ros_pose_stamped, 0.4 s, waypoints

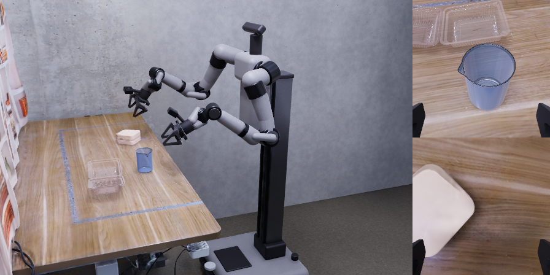R 581 -286 151, 56 -19 -81, 8 -96 28, 89. L 529 170 143, 87 -15 -47, -17 -99 0, 89. Base. Camera 950 1876 791, -32 -88 -34, -94 34 0
right_pose: {position: {x: 0.5806, y: -0.2855, z: 0.1511}, orientation: {x: 0.947, y: 0.080, z: 0.286, w: 0.123}}
right_gripper: {position: 0.0893}
left_pose: {position: {x: 0.5290, y: 0.1699, z: 0.1435}, orientation: {x: 0.855, y: -0.073, z: 0.512, w: 0.041}}
left_gripper: {position: 0.0890}
base: {forward: 0.0000, left: 0.0000, turn_left: 0.000}

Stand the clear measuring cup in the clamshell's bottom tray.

right_pose: {position: {x: 0.5805, y: -0.2856, z: 0.1518}, orientation: {x: 0.946, y: 0.080, z: 0.290, w: 0.123}}
left_pose: {position: {x: 0.5291, y: 0.1704, z: 0.1441}, orientation: {x: 0.852, y: -0.072, z: 0.517, w: 0.036}}
base: {forward: 0.0037, left: -0.0008, turn_left: 0.000}
